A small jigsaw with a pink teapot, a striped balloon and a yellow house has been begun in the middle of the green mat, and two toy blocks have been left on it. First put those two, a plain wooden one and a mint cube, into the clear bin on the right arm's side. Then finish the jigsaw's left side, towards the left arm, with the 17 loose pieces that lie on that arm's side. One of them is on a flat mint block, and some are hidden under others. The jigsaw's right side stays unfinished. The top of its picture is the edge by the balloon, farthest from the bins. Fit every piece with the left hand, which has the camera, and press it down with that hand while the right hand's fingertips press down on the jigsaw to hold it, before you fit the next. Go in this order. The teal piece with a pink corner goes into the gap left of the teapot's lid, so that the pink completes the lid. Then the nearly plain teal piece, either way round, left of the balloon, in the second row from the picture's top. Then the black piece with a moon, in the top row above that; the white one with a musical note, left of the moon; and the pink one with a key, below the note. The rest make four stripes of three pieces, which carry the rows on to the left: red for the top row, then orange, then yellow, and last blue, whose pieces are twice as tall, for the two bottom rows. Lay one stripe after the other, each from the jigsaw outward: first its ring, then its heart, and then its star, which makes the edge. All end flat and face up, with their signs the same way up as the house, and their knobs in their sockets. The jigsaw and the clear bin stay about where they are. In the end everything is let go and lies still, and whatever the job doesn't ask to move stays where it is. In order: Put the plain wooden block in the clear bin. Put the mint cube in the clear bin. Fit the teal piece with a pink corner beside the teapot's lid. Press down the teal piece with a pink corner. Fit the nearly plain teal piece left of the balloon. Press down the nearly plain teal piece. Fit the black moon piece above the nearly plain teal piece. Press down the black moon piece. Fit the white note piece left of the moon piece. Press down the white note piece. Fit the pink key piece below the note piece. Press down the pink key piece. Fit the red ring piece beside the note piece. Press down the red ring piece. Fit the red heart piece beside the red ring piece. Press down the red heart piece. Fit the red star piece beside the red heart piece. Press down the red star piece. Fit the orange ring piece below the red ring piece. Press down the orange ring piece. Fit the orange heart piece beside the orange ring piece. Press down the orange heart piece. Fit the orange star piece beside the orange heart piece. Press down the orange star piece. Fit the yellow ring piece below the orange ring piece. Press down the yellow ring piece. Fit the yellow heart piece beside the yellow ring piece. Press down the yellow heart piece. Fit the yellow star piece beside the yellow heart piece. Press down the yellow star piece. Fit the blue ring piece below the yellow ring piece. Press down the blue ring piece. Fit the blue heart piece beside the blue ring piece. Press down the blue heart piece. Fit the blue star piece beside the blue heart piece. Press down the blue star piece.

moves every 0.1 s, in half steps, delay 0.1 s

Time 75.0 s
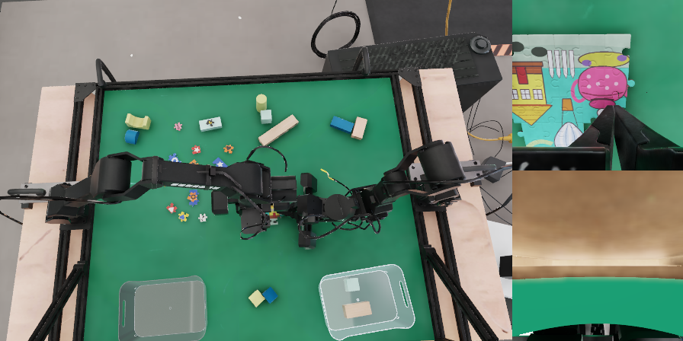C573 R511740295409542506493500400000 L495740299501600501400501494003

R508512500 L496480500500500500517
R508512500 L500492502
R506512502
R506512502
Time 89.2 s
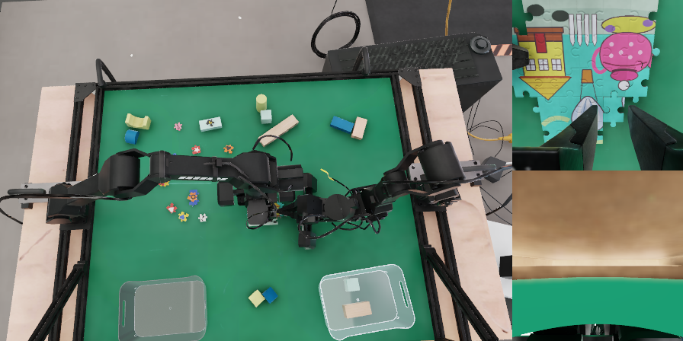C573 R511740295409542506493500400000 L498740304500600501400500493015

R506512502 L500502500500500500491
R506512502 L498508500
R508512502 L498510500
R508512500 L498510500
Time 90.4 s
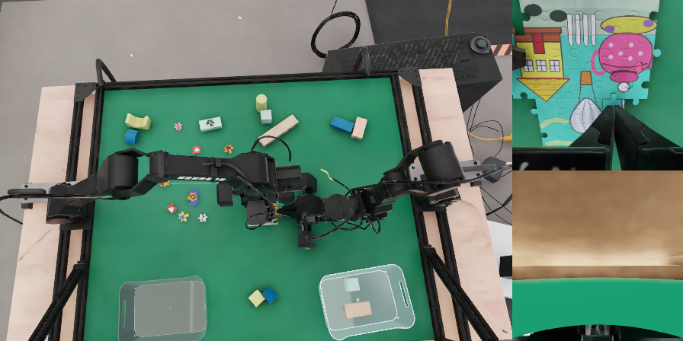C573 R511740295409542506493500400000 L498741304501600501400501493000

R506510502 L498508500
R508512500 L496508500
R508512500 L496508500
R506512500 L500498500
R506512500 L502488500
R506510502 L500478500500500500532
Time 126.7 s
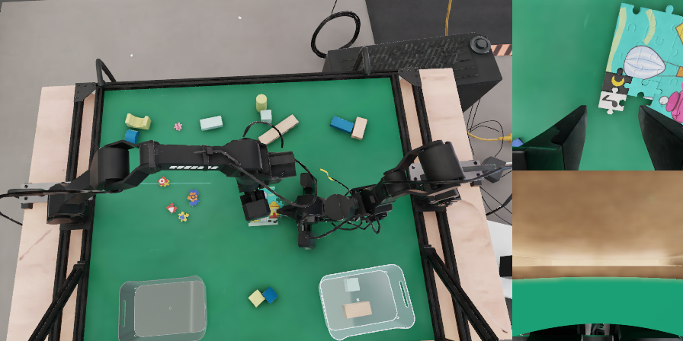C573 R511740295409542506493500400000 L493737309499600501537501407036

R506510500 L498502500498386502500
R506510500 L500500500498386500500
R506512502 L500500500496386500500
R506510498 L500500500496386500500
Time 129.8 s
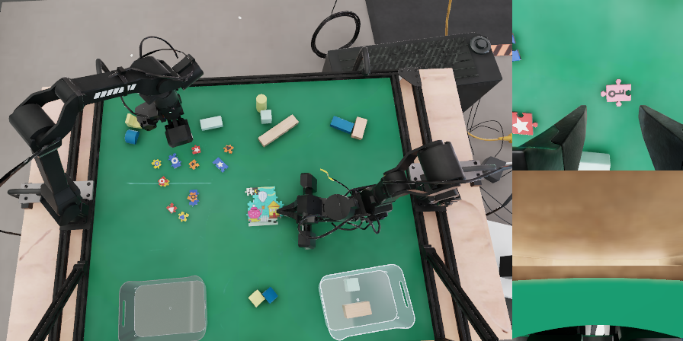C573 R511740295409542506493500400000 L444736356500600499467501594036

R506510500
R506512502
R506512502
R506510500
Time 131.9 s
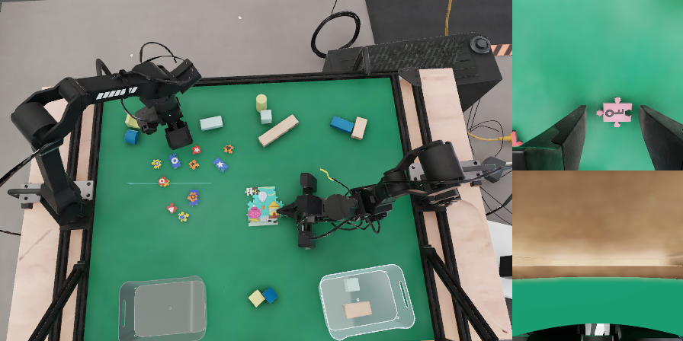C573 R511740295409542506493500400000 L443742356500600500464501593036

R506510500
R506512500
R506510502
R508512500
R506510500
R506512500
R506510502
R506512502
R506512500 L500500500500498500482
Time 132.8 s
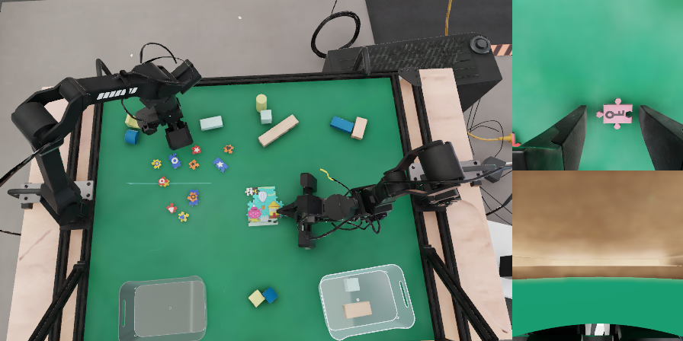C573 R511740295409542506493500400000 L443742356501600500464500593036

R506510500 L498502502500498500482
R508512500 L498502500500500500488
R506512502
R506512502
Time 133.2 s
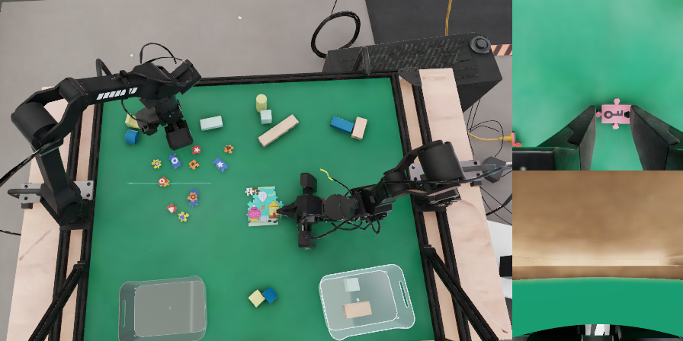C573 R511740295409542506493500400000 L443742356501600500464500593023

R506510500
R508512500 L498468500500514500506
R508512500 L498436500500530500500
R506512502 L502450502502566500500
R506512500 L502482500502594500500
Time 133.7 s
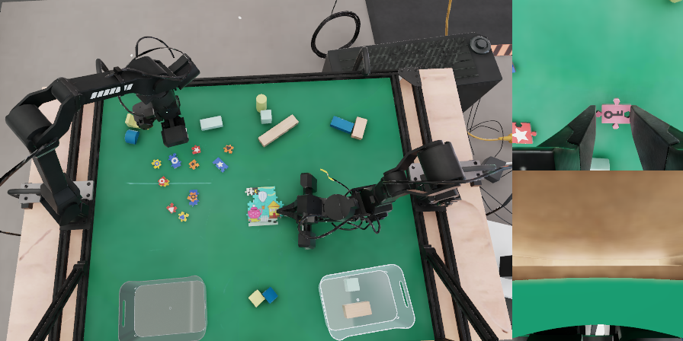C573 R511740295409542506493500400000 L443735356501600500479501598023

R506510500 L502498500502608500500
R508512502 L500498500502610502500
R508512502 L500498502502608502500
R506510502 L500500502502608500500
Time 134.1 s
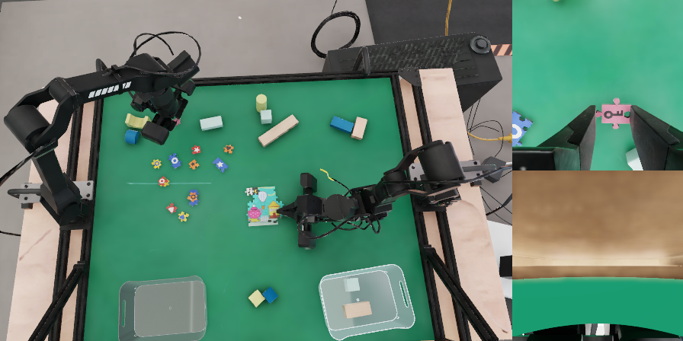C573 R511740295409542506493500400000 L443734356500600499550500587023

R506512500 L500500500502608500500
R506512500 L500498500502606500500
R508512500 L502498502502564500500
R508512502 L502498502500520500500
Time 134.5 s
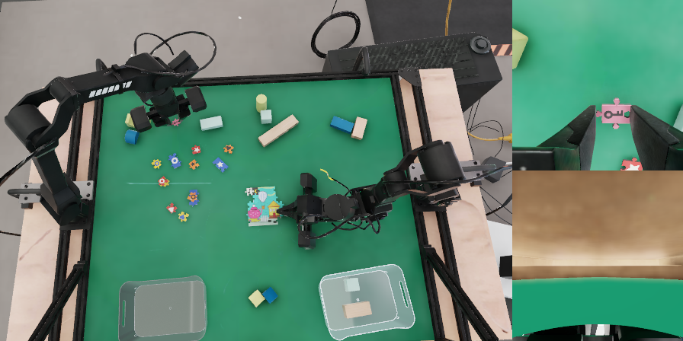C573 R511740295409542506493500400000 L443734356500600499592501538023

R506512502
R506510500
R506510500
R506512502
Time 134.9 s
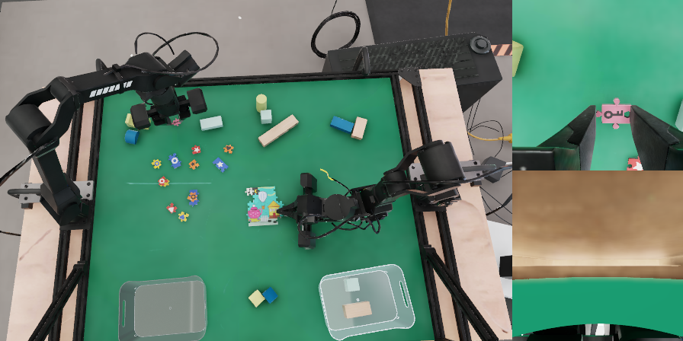C573 R511740295409542506493500400000 L443734356499600499596501529023

R506510500
R508512500
R506512502
R506510502
R506510502 L504500498500504500500
R508512500 L516500493500514500500
R506512500 L537500486502530500500
R506512500 L555500477502544500500
R506512500 L568502468502556500500
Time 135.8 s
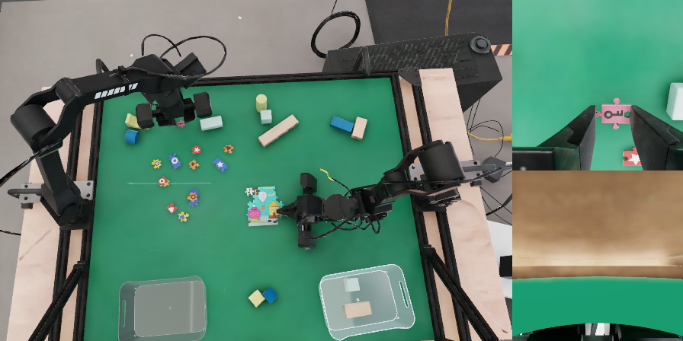C573 R511740295410542506493500400000 L448734354500600499599501516023

R506510502 L578502458500566500500
R508512502 L587502447500574500500
R508514500 L590504435502580500500
R506510500 L590506423502582500500
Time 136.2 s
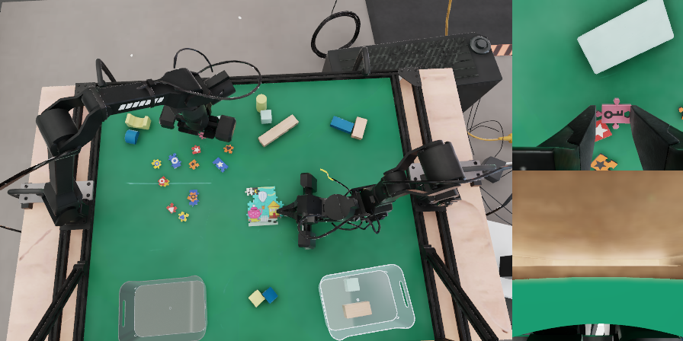C573 R511740295409542506493500400000 L464735345499600499595501469023

R506512502 L589508415500584500500
R508512502 L585506408500584500500
R508512502 L577510404502582500500
R506512500 L565510403502578500500
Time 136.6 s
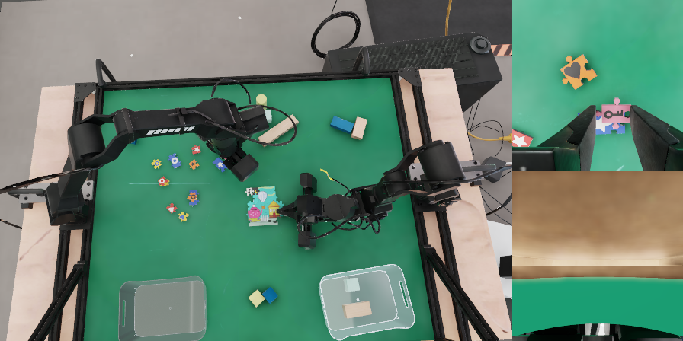C573 R511740295409542506493500400000 L481736328499600500562501422023

R506510500 L555510407502570500500
R506510500 L545508416500560500500
R506512500 L534508430500550500500
R506512500 L523506447500538500500
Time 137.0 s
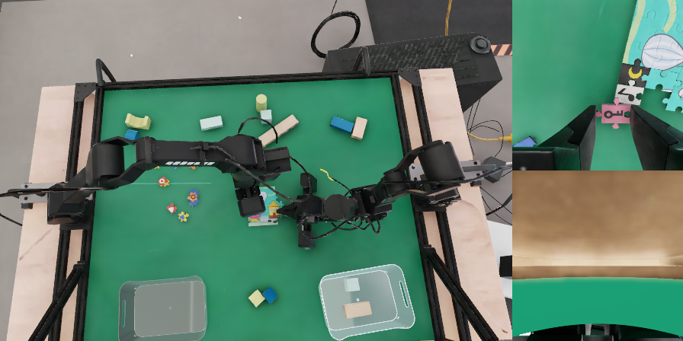C573 R511740295409542506493500400000 L491738310499600501521501402023

R508512500 L514504469502522500500
R506510502 L505502488500508500500
R506512500
R506512500
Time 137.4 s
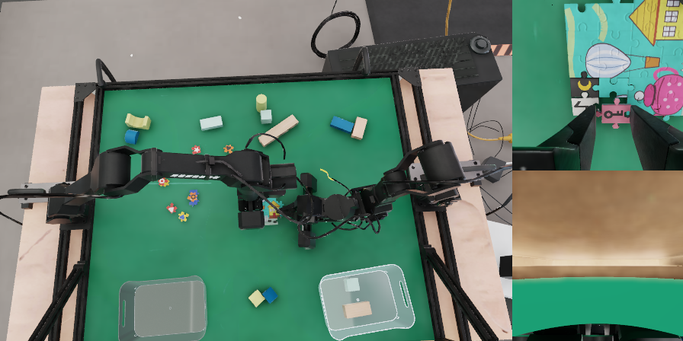C573 R511740295409542506493500400000 L494739304498600501507501400023

R508512500
R508512500
R506512502
R506512502
R506512500
R508512500
R508512500 L500504500
R508514500 L502506500
R506512500 L502508498
R506510502 L502504500
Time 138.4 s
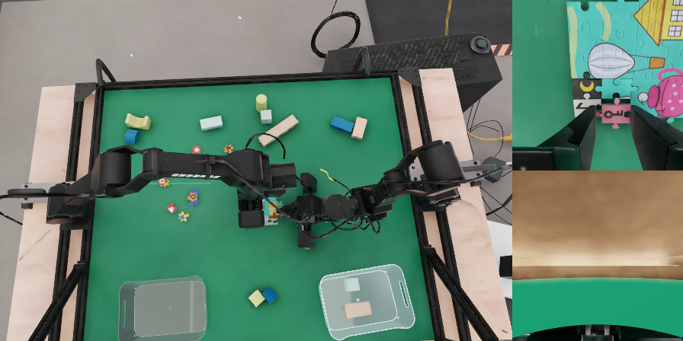C573 R511740295409542506493500400000 L494740304498600501507501400023

R506512500
R506512500
R506512500
R508512500
R508512502
R506512502
R506512502
R506512500 L500500500502502500514
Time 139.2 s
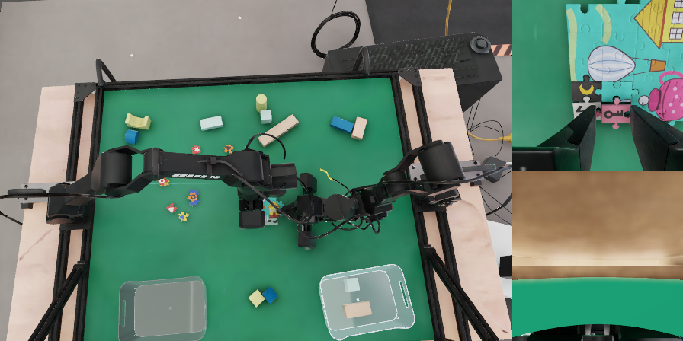C573 R511740295409542506493500400000 L494741304498600501507501400023

R508512500 L500500500500502500508
R508512500
R506510502
R506512500
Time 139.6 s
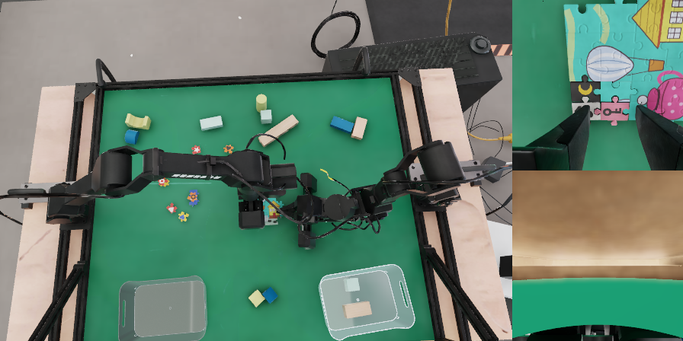C573 R511740295409542506493500400000 L494741304498600501506501400031

R506512500
R508512500
R508512500 L500498500
R506512502 L498494498
R506512502 L500496498500500500469
R506512502 L504498496500500500469
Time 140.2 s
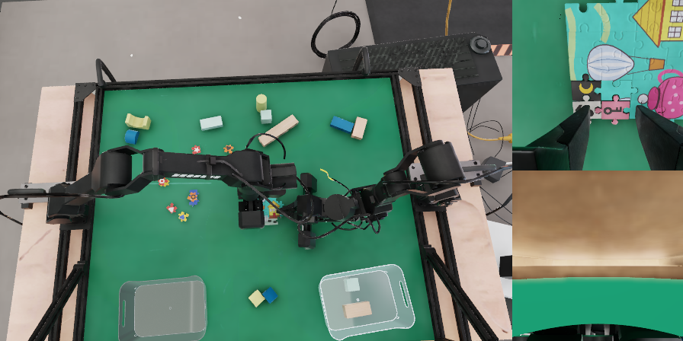C573 R511740295409542506493500400000 L494740304498600501506501400025

R508512500 L502502498500500500481
R508512500 L498508498
R506512500 L496510500
R506512502 L496512500
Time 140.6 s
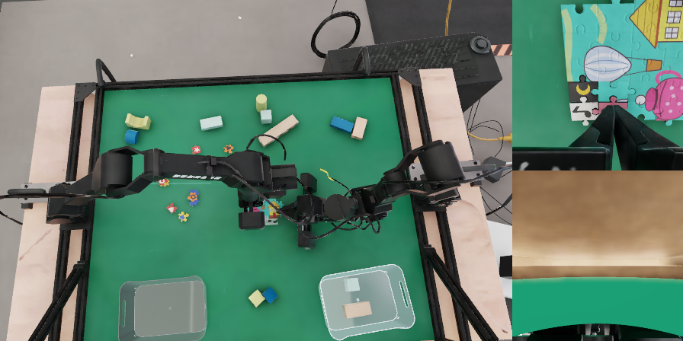C573 R511740295409542506493500400000 L494741304498600501506501400000

R506512502 L498508500
R508512500 L498510500
R508512500 L496512500
R506512500 L496514500
